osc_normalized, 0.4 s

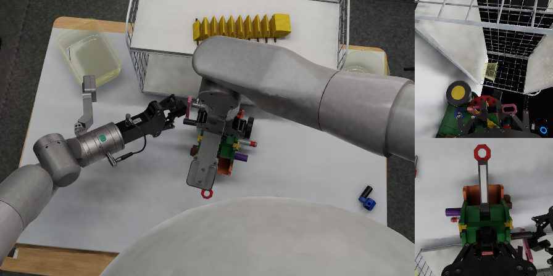R 407 44 130, 0 0 -100, 11 99 0, 14. L 460 133 94, 58 -77 -26, 29 -10 95, 13. Camera 96 34 1021, 32 4 -95, 11 -99 0

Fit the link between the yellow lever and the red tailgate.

[0.000, 0.000, 0.000, 0.000, 0.000, 0.000, 1.00, -0.001, -0.017, -0.071, -0.054, 0.018, 0.009, 1.00]
